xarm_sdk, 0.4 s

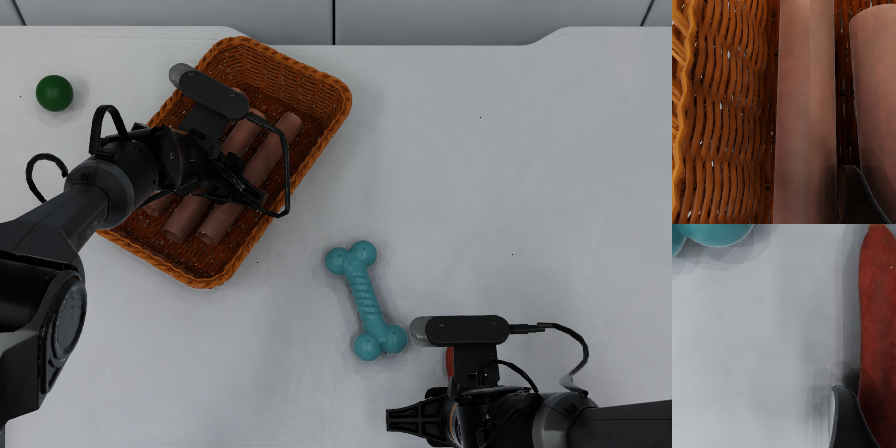R 248 -91 20, 34 -2 -94, 1 -100 2, 31. L 527 165 38, 51 -19 -84, -49 -86 -11, 33. Camera -7 38 931, 46 0 -89, -1 -100 0
right.set_servo_cartesian([248.5, -91.0, 19.6, 178.6, -19.7, 1.2])
right.set_gripper_position(264)
left.set_servo_cartesian([526.6, 165.3, 38.3, -172.7, -32.4, -33.5])
left.set_gripper_position(277)

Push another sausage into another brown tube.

right.set_servo_cartesian([244.3, -90.9, 18.2, 178.9, -19.4, 1.1])
right.set_gripper_position(255)
left.set_servo_cartesian([526.3, 164.4, 37.2, -172.8, -32.4, -33.7])
left.set_gripper_position(274)
